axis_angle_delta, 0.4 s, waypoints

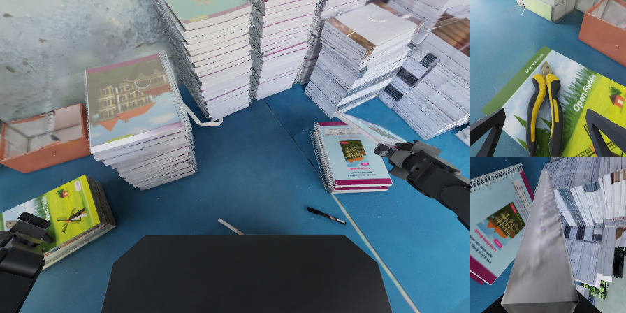R 535 -443 272, 82 -17 -55, 49 -32 81, 19. L 309 616 185, 33 72 -61, 91 -41 0, 89. Base. Camera 218 27 784, 49 0 -87, 0 -100 0

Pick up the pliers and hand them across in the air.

right position: 2.3 2.5 -5.6; rotation: -0.92 -0.15 0.37 18.0; gripper: 0.0
left position: 0.3 0.0 0.1; rotation: 0.12 -0.37 -0.92 0.3; gripper: 9.0
base: 0.0 0.0 0.0
